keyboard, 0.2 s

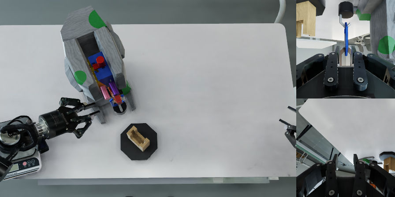R 399 915 212, -38 74 56, -52 33 -79, 39. L -172 1007 253, 76 47 44, -50 0 87, 26. Camera 1183, 0 96 28, 100 0 0

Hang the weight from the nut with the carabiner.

L> a4 r2 s3
